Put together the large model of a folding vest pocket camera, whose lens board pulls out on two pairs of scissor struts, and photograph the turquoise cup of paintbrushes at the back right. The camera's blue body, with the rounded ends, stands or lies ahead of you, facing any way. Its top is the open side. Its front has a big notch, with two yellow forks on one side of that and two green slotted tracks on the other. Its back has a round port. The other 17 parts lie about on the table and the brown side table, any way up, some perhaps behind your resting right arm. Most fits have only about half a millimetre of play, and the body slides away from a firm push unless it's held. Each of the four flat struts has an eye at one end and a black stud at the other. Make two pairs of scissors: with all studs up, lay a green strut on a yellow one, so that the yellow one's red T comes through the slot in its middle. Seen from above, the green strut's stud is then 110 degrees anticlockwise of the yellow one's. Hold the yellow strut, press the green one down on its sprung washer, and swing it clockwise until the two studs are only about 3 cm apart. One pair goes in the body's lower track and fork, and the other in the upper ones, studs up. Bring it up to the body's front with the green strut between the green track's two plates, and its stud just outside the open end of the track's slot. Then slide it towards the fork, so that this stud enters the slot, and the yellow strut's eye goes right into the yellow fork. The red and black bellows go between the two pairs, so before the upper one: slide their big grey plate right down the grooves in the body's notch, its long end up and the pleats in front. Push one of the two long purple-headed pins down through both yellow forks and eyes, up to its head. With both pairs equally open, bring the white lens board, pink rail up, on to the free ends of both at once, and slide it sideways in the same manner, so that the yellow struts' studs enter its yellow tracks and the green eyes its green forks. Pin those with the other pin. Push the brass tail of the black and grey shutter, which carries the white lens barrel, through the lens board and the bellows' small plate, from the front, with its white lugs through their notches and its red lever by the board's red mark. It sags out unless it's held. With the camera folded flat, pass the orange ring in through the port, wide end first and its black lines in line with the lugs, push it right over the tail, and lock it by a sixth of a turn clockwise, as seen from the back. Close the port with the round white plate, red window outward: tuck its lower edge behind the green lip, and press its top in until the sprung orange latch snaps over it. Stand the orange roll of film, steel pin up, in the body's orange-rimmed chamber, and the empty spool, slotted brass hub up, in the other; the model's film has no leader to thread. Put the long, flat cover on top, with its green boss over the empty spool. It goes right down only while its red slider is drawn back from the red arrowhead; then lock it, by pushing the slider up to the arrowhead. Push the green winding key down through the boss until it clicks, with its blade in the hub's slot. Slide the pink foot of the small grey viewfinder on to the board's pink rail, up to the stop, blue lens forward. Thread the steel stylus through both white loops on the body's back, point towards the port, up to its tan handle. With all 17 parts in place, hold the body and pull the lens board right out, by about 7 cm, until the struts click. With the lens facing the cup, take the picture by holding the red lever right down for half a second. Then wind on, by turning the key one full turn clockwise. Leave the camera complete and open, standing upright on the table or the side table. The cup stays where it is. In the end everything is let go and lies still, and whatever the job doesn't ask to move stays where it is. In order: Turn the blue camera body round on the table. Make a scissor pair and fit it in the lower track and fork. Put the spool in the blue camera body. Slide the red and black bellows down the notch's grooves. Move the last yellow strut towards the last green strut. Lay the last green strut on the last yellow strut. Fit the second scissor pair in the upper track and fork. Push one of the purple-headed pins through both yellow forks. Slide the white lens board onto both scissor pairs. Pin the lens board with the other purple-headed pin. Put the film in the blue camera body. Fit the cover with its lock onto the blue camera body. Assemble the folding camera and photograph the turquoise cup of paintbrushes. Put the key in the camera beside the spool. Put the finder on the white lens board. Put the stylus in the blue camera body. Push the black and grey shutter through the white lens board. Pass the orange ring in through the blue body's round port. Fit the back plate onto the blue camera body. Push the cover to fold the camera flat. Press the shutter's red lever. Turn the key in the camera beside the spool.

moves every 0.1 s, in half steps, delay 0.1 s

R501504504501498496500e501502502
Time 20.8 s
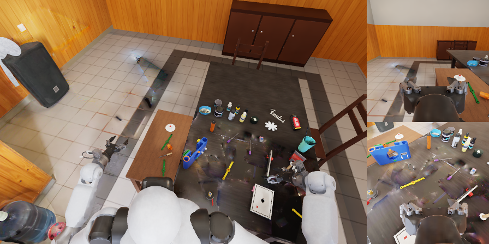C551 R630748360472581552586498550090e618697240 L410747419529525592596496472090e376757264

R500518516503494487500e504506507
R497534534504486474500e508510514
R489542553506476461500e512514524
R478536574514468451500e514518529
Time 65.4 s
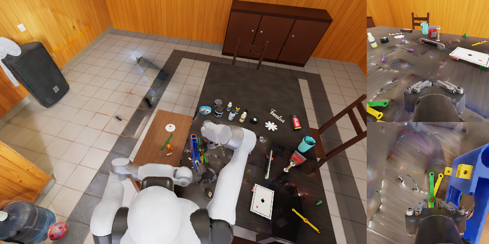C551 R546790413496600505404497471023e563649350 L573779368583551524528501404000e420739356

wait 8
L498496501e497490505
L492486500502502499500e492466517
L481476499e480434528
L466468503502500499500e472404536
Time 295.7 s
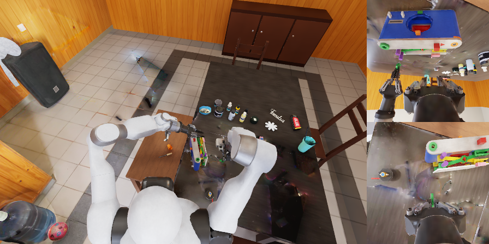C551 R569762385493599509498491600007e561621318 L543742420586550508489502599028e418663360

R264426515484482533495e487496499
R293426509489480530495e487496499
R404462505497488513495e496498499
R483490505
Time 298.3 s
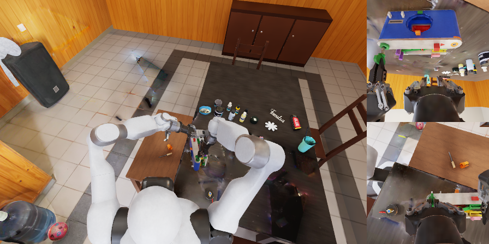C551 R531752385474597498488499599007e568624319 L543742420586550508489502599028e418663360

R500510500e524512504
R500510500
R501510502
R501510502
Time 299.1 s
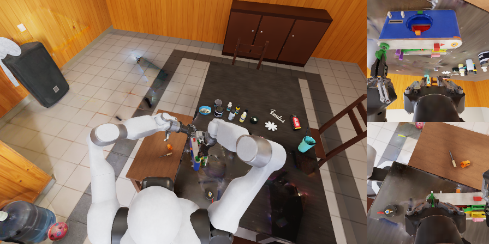C551 R531755385474597498488499599007e570626321 L543742420586550508489502599028e418663360

R500512500
R502512499
R502510499e516510506
R500510500e518510504
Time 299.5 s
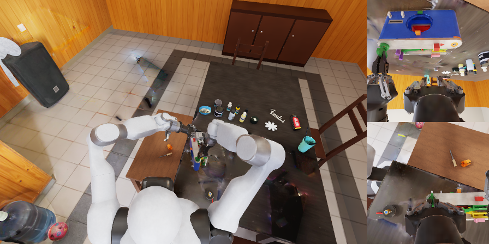C551 R531758385474597498488499599007e571626322 L543742420586550508489502599028e418663360

R500508500
R500504500
R502504499
R502504499
R502504499
R502504499
R500504500
R500504500
R502504499
R500500500500500500531
R500496500500500500531
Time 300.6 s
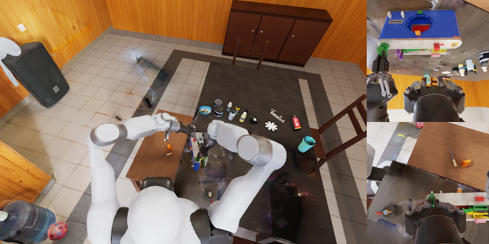C551 R531758385474597498488499599009e572627322 L543742420586550508489502599028e418663360

R501496502500500500525
R501496502500500500508
R509456504
R518416506
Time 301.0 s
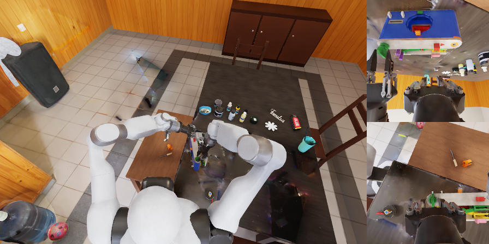C551 R532757384474597496487501599036e572627321 L543742420586550508489502599028e418663360

R514394515
R505394511
R501436510
R501476510
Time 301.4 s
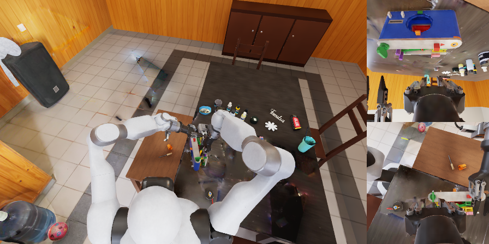C551 R533739385474596496487500599036e572622313 L543742420586550508489502599028e418663360

hold
hold
R508504508501502498500e506502500
R528514526507506494500e510508508
R556530554512508491500e513514517
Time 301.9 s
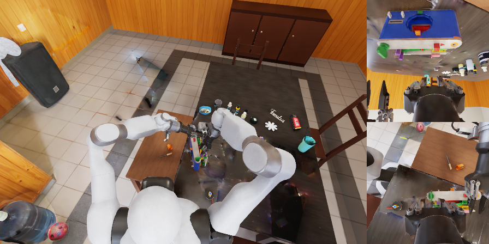C551 R535738387475597498488499599036e572622312 L543742420586550508489502599028e418663360

R588544574516512483500e516520529
R618556593521514478500e520528538
R645564604526514472500e524534543
R676568611528514466500e527540549
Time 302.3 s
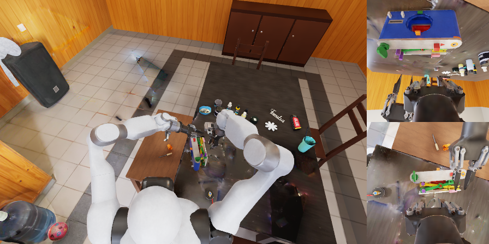C551 R554747403489598513494486599036e575626318 L543742420586550508489502599028e418663360

R700566608529512459500e530548552
R720562605531508454500e531554554
R732554596532502450500e532560551
R737544582529496447500e534564551
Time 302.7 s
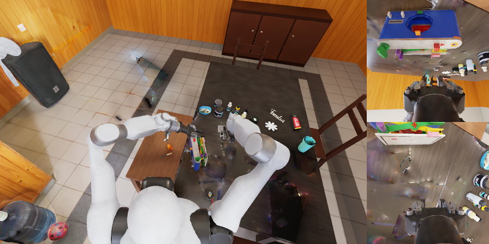C551 R595759426520591536492465593036e580636328 L543742420586550508489502599028e418663360

R730532572526488443500e534570549
R712522560524480442500e535574545
R686518546520472443500e535576538
R656516535514466445500e533576533
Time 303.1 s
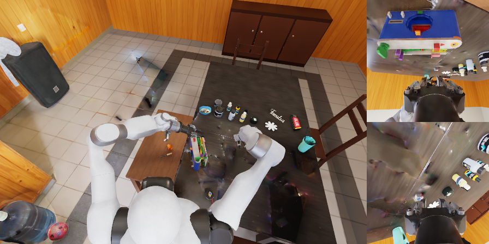C551 R639764442546568557463456582036e586649338 L543742420586550508489502599028e418663360

R625520525509458446500e532576529
R591528515502454452500e529574523
R563540502495452458500e529570515
R535548493492450463500e526566512
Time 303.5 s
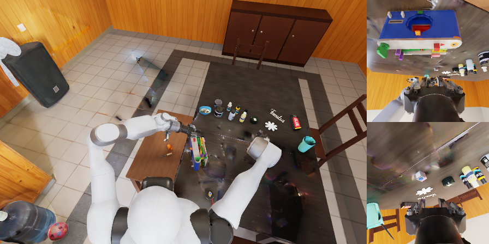C551 R660769448545547576426473561036e592664343 L543742420586550508489502599028e418663360

R518556481489450468500e525562508
R503564470487454474500e521554503
R497560466487460481500e518546499
R495552466486468485500e514536498
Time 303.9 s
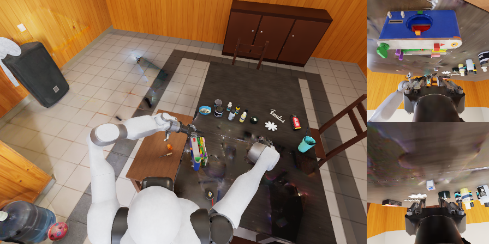C551 R661781444525546585405494532036e596675345 L543742420586550508489502599028e418663360

R499538471489476490500e512526497
R499522482495486495500e508516498
R504508491499496496500e505508497
hold
